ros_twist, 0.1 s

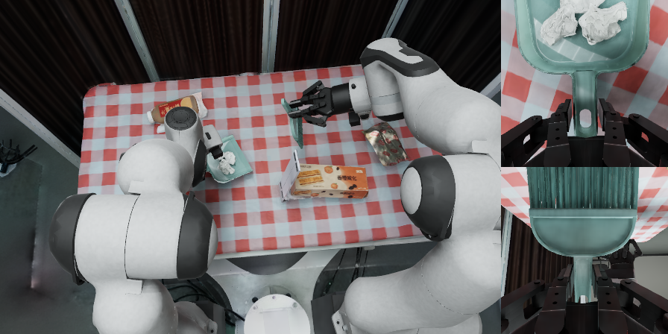R 538 -95 217, 7 90 -43, -100 8 1, 21. L 433 205 68, -2 5 -100, -92 -40 -1, 31. Camera 7 57 1192, 36 -2 -93, -7 -100 -1

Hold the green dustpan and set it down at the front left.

right_twist: {linear: {x: 0.023, y: -0.123, z: -0.022}, angular: {x: -0.50, y: 0.11, z: -0.43}}
right_gripper: {position: 0.000}
left_twist: {linear: {x: -0.048, y: 0.040, z: -0.001}, angular: {x: 0.00, y: 0.00, z: 0.47}}
left_gripper: {position: 0.000}
